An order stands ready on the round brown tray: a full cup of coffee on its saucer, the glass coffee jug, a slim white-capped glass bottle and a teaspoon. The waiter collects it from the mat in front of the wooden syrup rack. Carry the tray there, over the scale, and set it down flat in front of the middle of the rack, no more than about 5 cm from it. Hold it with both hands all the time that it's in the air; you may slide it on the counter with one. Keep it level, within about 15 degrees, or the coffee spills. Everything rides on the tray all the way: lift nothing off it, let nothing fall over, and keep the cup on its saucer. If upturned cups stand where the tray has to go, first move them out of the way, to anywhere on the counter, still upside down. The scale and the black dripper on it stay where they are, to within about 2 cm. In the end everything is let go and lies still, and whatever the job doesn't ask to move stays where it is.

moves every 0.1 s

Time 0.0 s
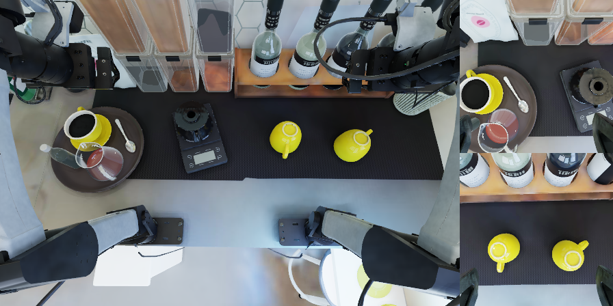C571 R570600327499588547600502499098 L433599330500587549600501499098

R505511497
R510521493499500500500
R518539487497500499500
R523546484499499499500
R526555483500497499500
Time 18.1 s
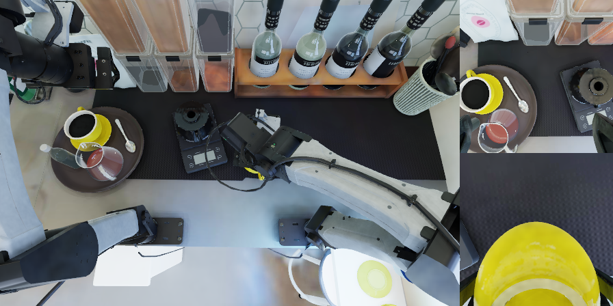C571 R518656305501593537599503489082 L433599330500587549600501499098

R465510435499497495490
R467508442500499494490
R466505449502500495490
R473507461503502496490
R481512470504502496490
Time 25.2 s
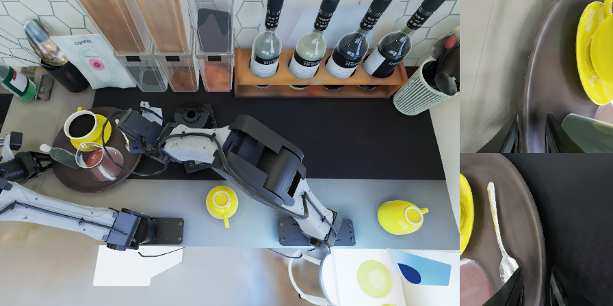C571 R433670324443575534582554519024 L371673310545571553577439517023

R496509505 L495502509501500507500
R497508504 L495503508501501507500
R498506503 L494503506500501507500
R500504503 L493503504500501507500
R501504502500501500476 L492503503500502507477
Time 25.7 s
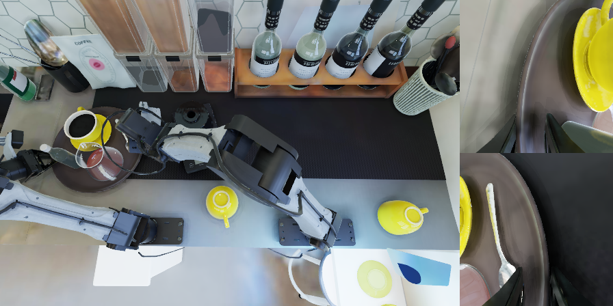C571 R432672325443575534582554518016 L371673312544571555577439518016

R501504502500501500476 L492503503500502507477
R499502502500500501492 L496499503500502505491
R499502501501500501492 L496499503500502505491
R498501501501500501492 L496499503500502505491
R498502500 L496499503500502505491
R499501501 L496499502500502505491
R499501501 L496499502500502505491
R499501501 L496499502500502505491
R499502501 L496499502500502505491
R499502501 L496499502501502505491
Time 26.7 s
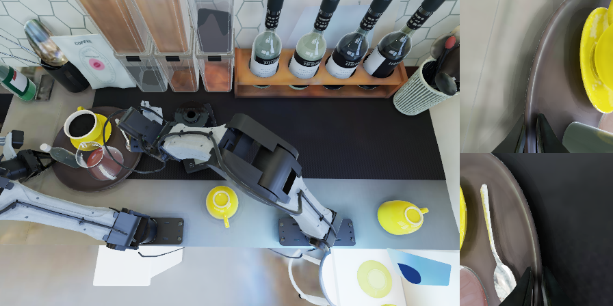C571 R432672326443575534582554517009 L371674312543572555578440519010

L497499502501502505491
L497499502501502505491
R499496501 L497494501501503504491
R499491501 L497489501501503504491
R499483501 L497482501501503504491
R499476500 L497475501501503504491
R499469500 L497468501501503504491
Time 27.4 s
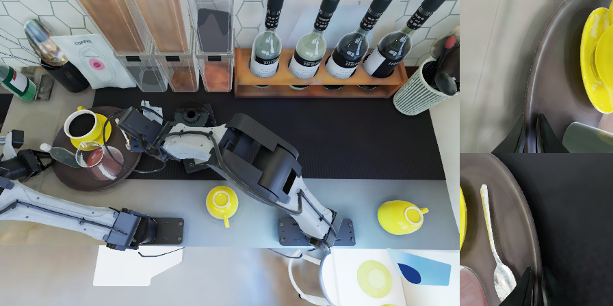C571 R432672326443575533582554517009 L371674312542573554578440519010

R499462501 L497461501501503504491
R499457501 L497457500501502504491
R499453501503499500492 L497454499503502504491
R500455502504499501492 L498457500504502504491
R500457503506499501492 L498460501505502504491
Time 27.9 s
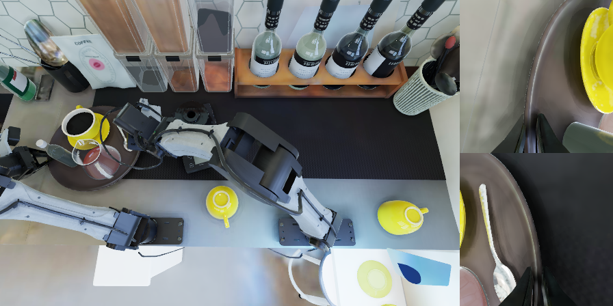C571 R432670325444577530583555514009 L370670312542575551579442521010

R501460503506499501492 L499464501506502504491
R501462503506499501492 L499465501506502503491
R501461504507499501492 L499465502506502503491
R501461504507499501492 L499465502506502504491
R501464504507499501492 L499468502506502504491
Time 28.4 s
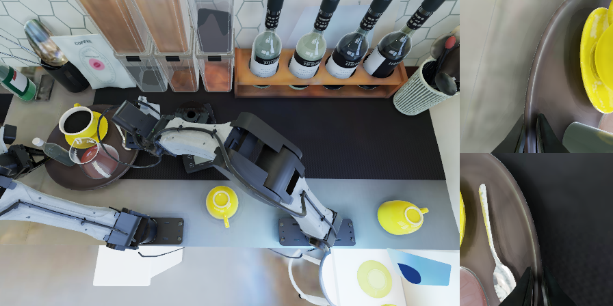C571 R432666325444577530582555514009 L370666312542575551579442521010

R501472504506499501492 L499476502506502503491
R500483503505499500492 L498489502505502502491
R499495502504499500492 L498501500503502501491
L498506499
R499502500 L498507499
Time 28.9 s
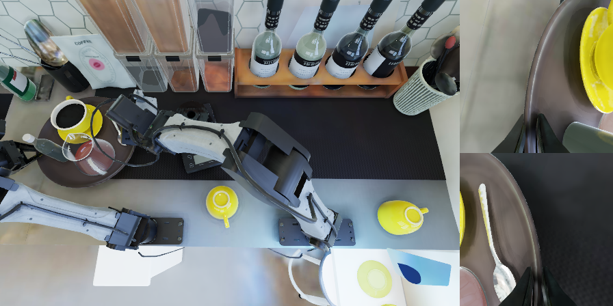C571 R432660326443575534582555516009 L370660312541573554580442518010

R500502500 L498507499
R500503500 L498507499
R500503500 L499507500
R500503500 L499508499
R501494500 L499498499
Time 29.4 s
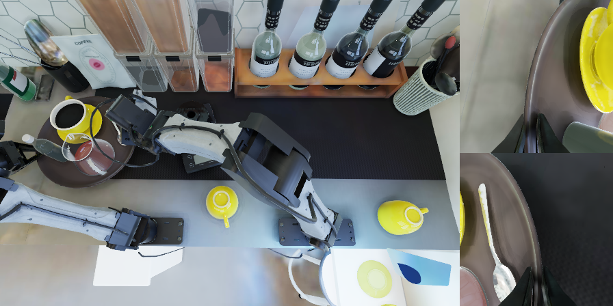C571 R432660326443575534582555517009 L370659312541572555579442517010

R501484500 L499488499
R505469499 L503473499
R509455500 L507460500
R525447500499501499492 L522452501498501501491
R537443500499502500492 L535445503498502502491
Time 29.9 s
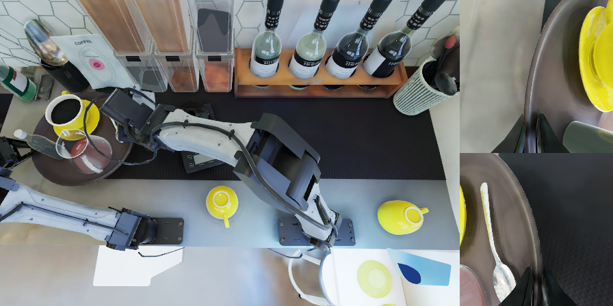C571 R435650325444575535583553517009 L373651313544572554579440515010

R553452499499503501492 L551451506499503503491
R565467499499504501492 L563466507498503503491
R572485498497504500492 L570486507497504502491
R570497498497504500492 L568498507497503502491
R567502499497504501492 L565503507497503503491
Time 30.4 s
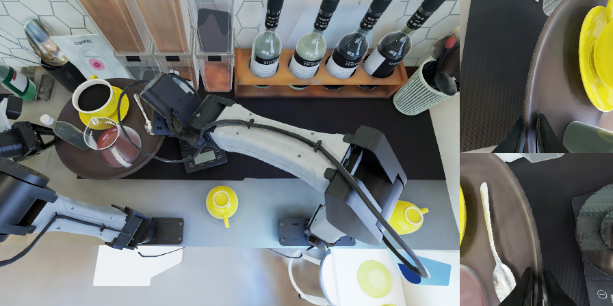C571 R463638324447575539584553512009 L400639315548571552579440509010

R565503499498504502492 L564503507497502504491
R564502501499503502492 L563501508498502504491
R564501502499503502492 L562501509499502504491
R563501503499503502492 L562502509499501504491
R563501502499503502492 L562504509499501504491
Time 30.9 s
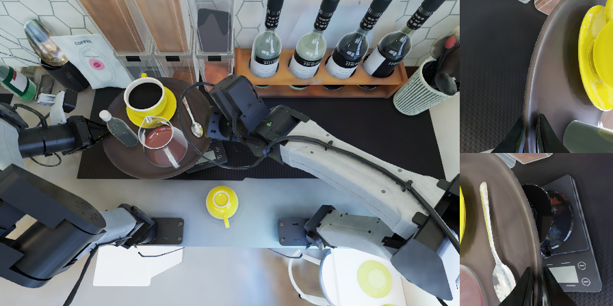C571 R492638322449575542584553506009 L429638318551572547581441503010

R563502501499503502492 L562505509498501504491
R562501502500503502492 L561506510498501503491
R561501503500503502492 L560507511498500503490
R561501504500503502492 L560507512498498503490
R561499505501503502492 L560507513498497502490
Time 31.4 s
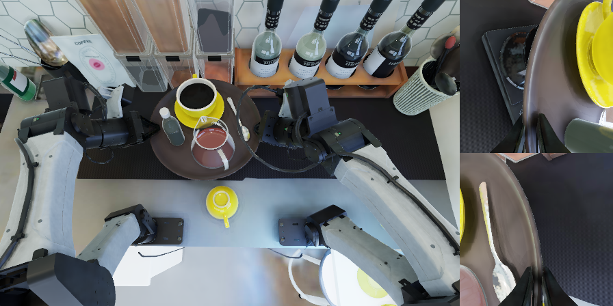C571 R521639319452577543584554498009 L458638319554573541582442495011

R561498507502503502492 L560506514499496502490
R561496508504503503492 L560505516500496502490
R561495510505502503492 L561505517501495502490
R561493511506502503491 L561505518502495501490
R562491512506501502491 L562506519501495500490
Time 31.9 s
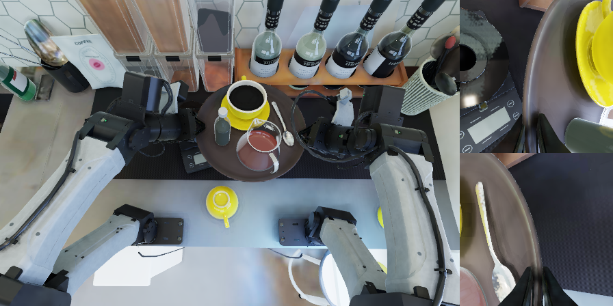C571 R549642315455578543583554488010 L486640320555575536582444489011

R563487515507501502491 L563504521501495500490
R565482518510500502491 L565498524503495500490
R566479520512500502491 L565495525505495500490
R566480519512500502491 L566496524505495500490
R564486517512500503491 L564502522504495500490
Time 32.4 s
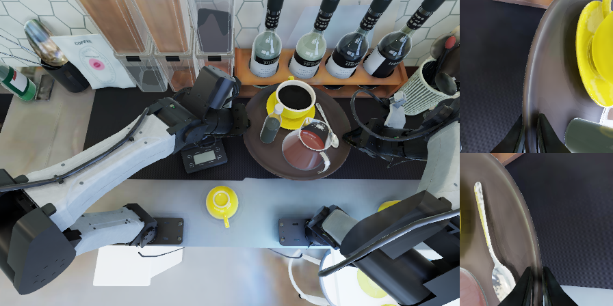C571 R578642314459580544583553481010 L515640323558575531581444485011

R562492516511500503491 L562507521504495501490
R550506515511500503491 L551521519503495501490
R540517515511499503491 L539533517503494501490
R523528515511499503491 L522544515503493501490
R513534516511498503491 L511549514503492501490
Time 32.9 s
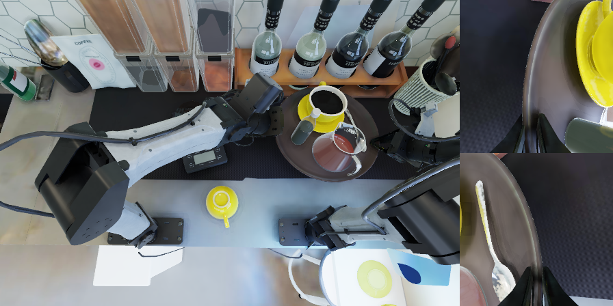C571 R596651313461579546582553479010 L534650325559575528580444481011

R504538515511499504491 L502553512504492501490
R500540514510499504491 L498555510504491501490
R499534514510499504491 L497548510504491501490
R499527515510500504491 L497542511504491501490
R498516515510500504491 L496531510504492501490
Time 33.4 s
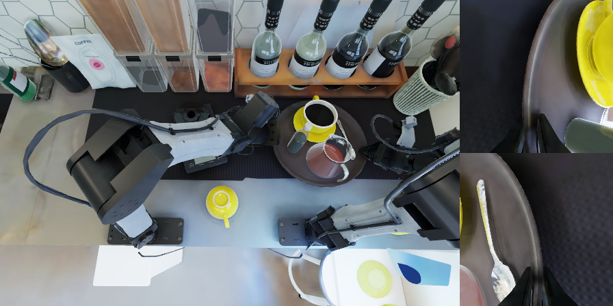C571 R597668313461579546583552481010 L535666325559576528581444482011

R498510514510500505491 L495525510504492501490
R497506513509500505491 L495520509504492501490
R496506513509500506491 L494519508504492501490
R496506512509500506491 L493519508504492501490
R495506512508500506491 L493519507504492501490
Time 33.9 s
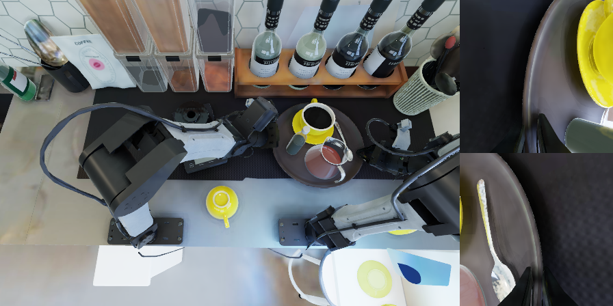C571 R598672314461579547584552482010 L535671326560575529580443481011

R495503512508500506491 L493515507503492501490
R495500511508501506491 L493512507503492502490
R495500510507501506491 L492511506502492502490
R494499510507501506491 L492511506502492502490
R495499510507501507491 L492511506502492502490
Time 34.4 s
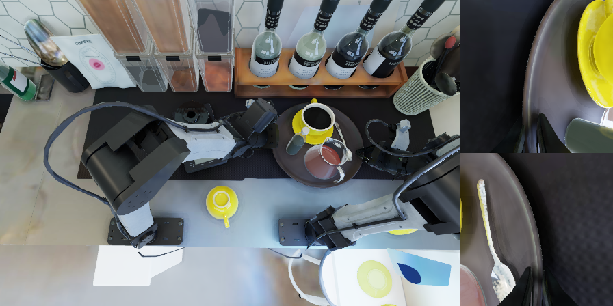C571 R598673314461579548584552483010 L536672326560574530580443481011

R495499510507501507491 L493511506502492502490
R495498509506501506491 L492511506501492502490
R494498507504502506491 L492509504500493502490
R494498506503502507491 L492508504500494502490
R494498505503502507491 L493507504500494502490
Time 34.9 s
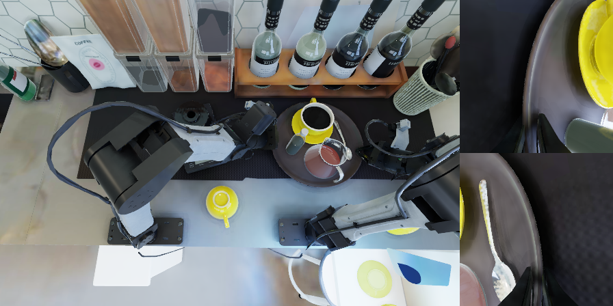C571 R598673316460577551584552487010 L536673326560573532580443481011

R495498505502503506491 L493507504500495503490
R495498504501503506491 L494506504500495503490
R495498503500503505491 L494506504500495503490
R495498502500503505491 L494506504500496503490
R495498501500502505492 L494506503500496502490
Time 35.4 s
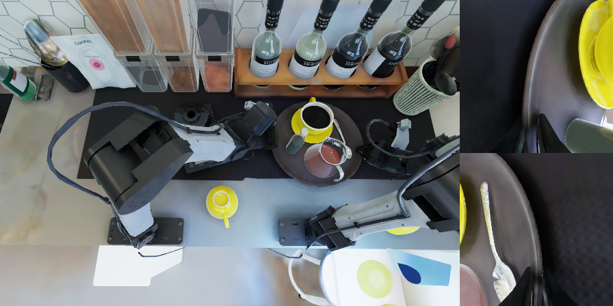C571 R598673316460575552584553487009 L536673327559573533580443482011

R495499501499502505492 L494506503500497502490
R495498501499502505492 L494506503500497503490
R495499500499502504492 L494506503500497503490
R495499499499502504492 L494506503500497503490
R495499499499502504492 L494506503500497503490
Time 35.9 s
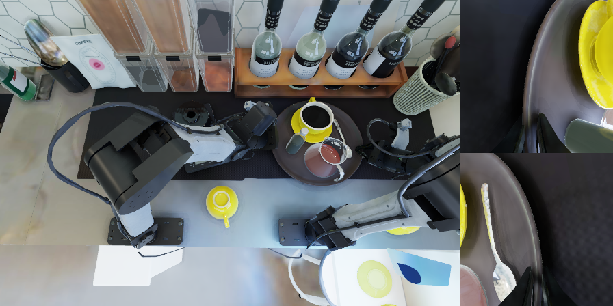C571 R598673317460574553583554487009 L535673327559573534580443483011

R495500499499501503492 L494506503500497503490
R495501499499501503492 L494506502500498503490
R495501498499501503492 L494506502500498503490
R495502498499501503492 L494506502500498503490
R495501498499500502514 L494506502500498503514
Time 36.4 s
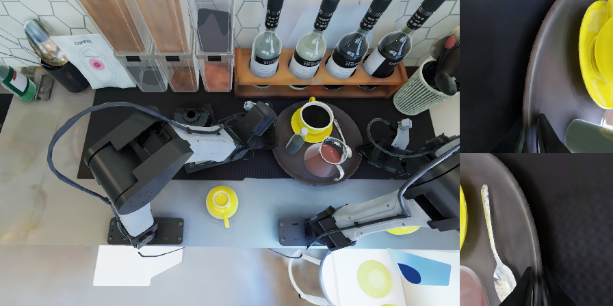C571 R598673317460574554582555487009 L535673327559573534580443483011

R496501497499500502509 L494505502500498503506
R496500496498500502509 L493505501499498502507
R498503491495501502500 L492507498495498501500
R503495483494501502508 L489498489492499498509
R509486477494501502508 L485489481490500497507
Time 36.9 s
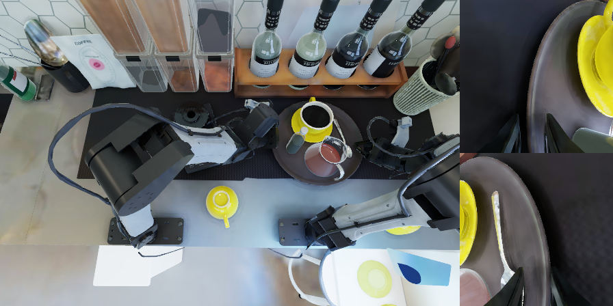C571 R598671319458571556582556489024 L534672329554573543584449480024

R516470469494501501527 L476473473489501497527
R521457463495500500523 L472457468488502495524
R513454466494499500526 L483449472489503493526
R502456471493498501515 L493450476490503491515
R491473477492497503508 L501471479489504492508
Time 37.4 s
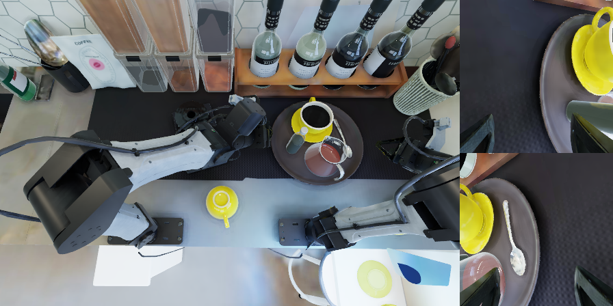C571 R607656313462571559583555489063 L522659325550575544586453482063

R488487480491497504500 L506483482489504492500
R489497482491498503500 L510486486490504491500
R493499484492499502500 L513483488491503489500
R496500485492499501500 L515481490492503488500
R497500485493499500500 L516480491492503487500
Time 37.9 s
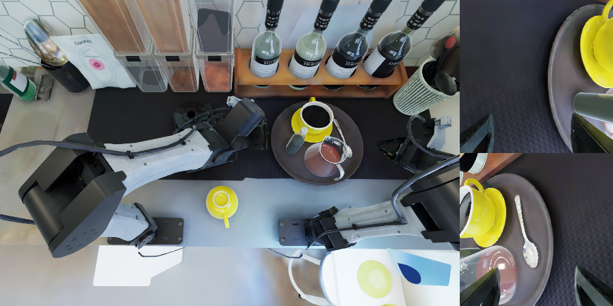C571 R604654311458570557581558489063 L521660324548578541588455483063

R498500487493499499500 L515481491493503487500
R500500490495500499500 L514485490493504489500
R500500494496500499500 L511493489494504492500
R501500497 L509498490494505495500
L506501492496504497500
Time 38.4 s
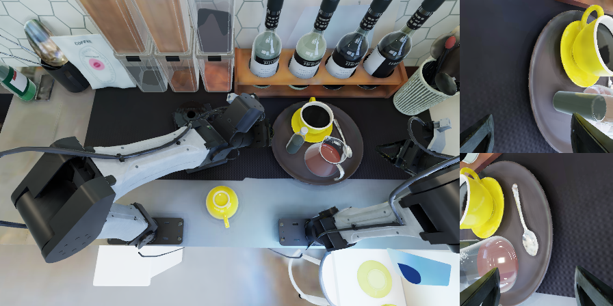C571 R604654308458573553581557487063 L523655322555575538583447485063

L504501494497503498500
L503500497
hold
hold
hold
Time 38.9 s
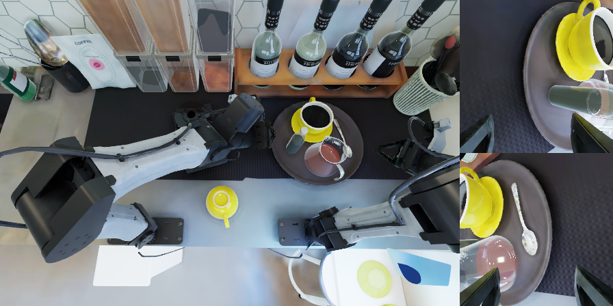C571 R604654308458574553581557486063 L524655321557575535582445485063

hold
hold
hold
hold
hold
hold
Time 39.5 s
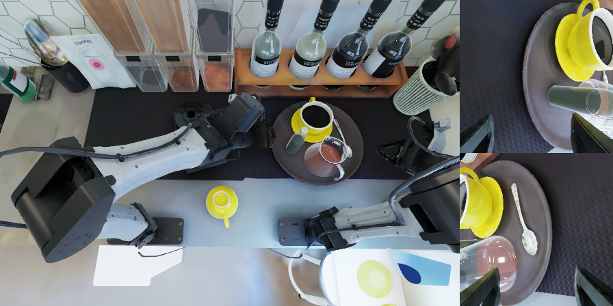C571 R604654308458574553581557486063 L524655321557575535582445485063

hold
hold
hold
hold
hold
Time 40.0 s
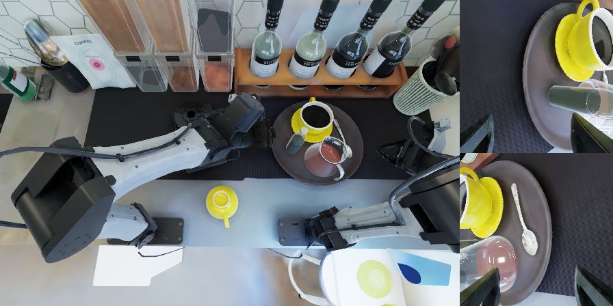C571 R604654308458574553581557486063 L524655321557575535582445485063

done
